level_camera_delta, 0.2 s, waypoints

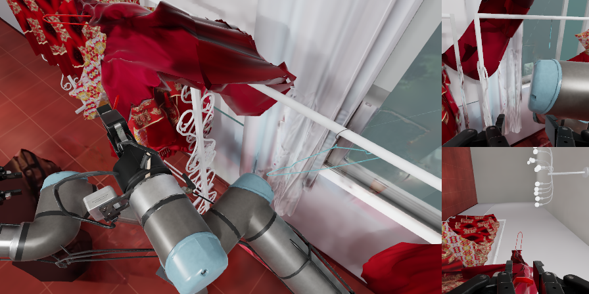R -201 391 320, -57 2 82, 3 -100 5, 29. L -602 762 371, 87 38 33, 35 0 -94, 54. Camera 2360, 0 83 55, 100 0 0

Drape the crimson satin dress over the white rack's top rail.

R499503498501500500471 L499501500500500501501
